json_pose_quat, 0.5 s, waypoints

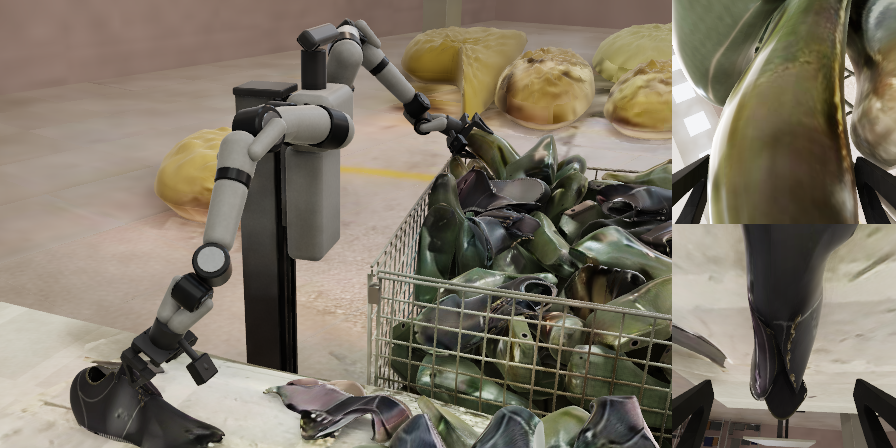R -49 -665 147, -48 13 -87, -16 -99 -6, 88. L 357 566 304, 81 35 -48, -53 8 -84, 89. Base. Camera 660 -1737 881, -30 89 -34, 95 31 0
{"right": {"position": [-0.049, -0.665, 0.147], "rotation": [0.049, -0.964, 0.072, 0.253], "gripper": 0.088}, "left": {"position": [0.357, 0.566, 0.304], "rotation": [0.464, -0.644, 0.568, -0.217], "gripper": 0.089}, "base": [0.000, 0.000, 0.000]}

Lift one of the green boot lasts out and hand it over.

{"right": {"gripper": 0.090}, "left": {"position": [0.357, 0.566, 0.302], "rotation": [0.465, -0.644, 0.567, -0.218], "gripper": 0.049}, "base": [0.000, 0.000, 0.001]}
